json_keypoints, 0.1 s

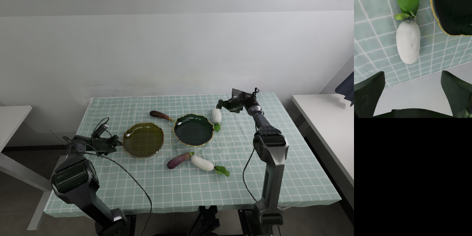R 563 -256 136, 52 19 -83, 9 96 28, 84. L 356 355 88, 40 -42 -82, -37 74 -56, 41. Camera -99 53 855, 64 -2 -77, -4 -100 0
{"right": {"points": [501.5, -279.2, 236.6, 558.5, -305.8, 121.9, 568.3, -206.4, 150.9]}, "left": {"points": [307.8, 404.5, 186.2, 344.7, 377.1, 71.2, 367.4, 332.0, 105.4]}}

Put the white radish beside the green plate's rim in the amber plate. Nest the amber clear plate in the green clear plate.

{"right": {"points": [516.6, -275.2, 224.3, 574.8, -300.0, 109.9, 584.2, -201.3, 140.3]}, "left": {"points": [307.7, 404.3, 186.1, 344.7, 376.6, 71.3, 367.2, 332.2, 105.1]}}
